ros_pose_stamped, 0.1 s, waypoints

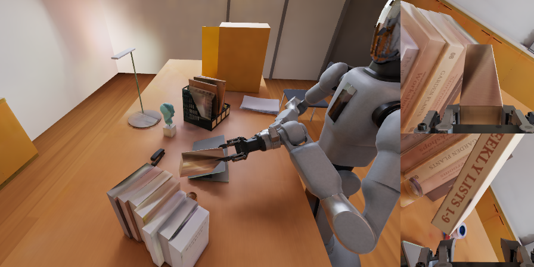R 520 9 175, 90 40 -18, 34 -39 86, 51. L 562 157 291, 94 16 -30, 29 -83 48, 42. Camera 562 759 842, 9 -80 -60, -99 -11 0
right_pose: {position: {x: 0.5200, y: 0.0086, z: 0.1755}, orientation: {x: 0.569, y: 0.516, z: 0.608, w: 0.203}}
right_gripper: {position: 0.0514}
left_pose: {position: {x: 0.5621, y: 0.1573, z: 0.2906}, orientation: {x: 0.758, y: 0.276, z: 0.582, w: 0.107}}
left_gripper: {position: 0.0420}

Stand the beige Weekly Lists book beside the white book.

right_pose: {position: {x: 0.5096, y: 0.0082, z: 0.1668}, orientation: {x: 0.554, y: 0.563, z: 0.578, w: 0.204}}
right_gripper: {position: 0.0441}
left_pose: {position: {x: 0.5292, y: 0.1738, z: 0.2845}, orientation: {x: 0.768, y: 0.269, z: 0.576, w: 0.075}}
left_gripper: {position: 0.0000}
